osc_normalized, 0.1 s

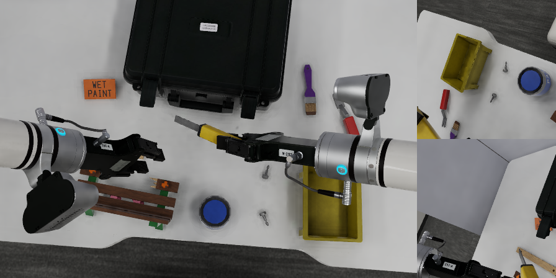R 326 -9 260, 14 86 -49, 40 -50 -77, 16. L 299 110 198, 13 -61 -78, -44 67 -60, 33. Camera 156 3 975, 23 2 -97, 10 -99 0

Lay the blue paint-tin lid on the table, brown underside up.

[0.000, 0.000, 0.000, 0.000, 0.000, 0.000, 1.00, -0.008, 0.035, -0.023, 0.057, -0.044, -0.053, -0.09]
